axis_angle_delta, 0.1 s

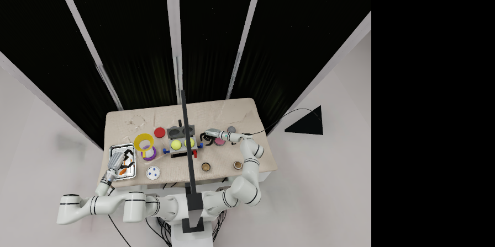R 435 -139 53, -46 69 -55, 82 57 1, 37, tips -17 87 123, -34 118 149, -43 76 115, -55 77 96, -72 81 90. L 308 319 202, 22 -82 -53, 90 -4 43, 37, tips 11 84 123, 31 115 152, 28 82 89, 43 83 79, 60 85 70. Camera -151 24 1340, 51 -3 -86, -9 -100 -2

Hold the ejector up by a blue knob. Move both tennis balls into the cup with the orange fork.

right position: -0.4 0.9 -0.5; rotation: 0.58 0.01 -0.82 0.5; gripper: 3.5; thumb: 0.0 0.0 -0.1; index: 0.0 -0.1 0.0
left position: -1.1 2.2 -2.0; rotation: 0.91 -0.40 0.10 5.9; gripper: 3.6
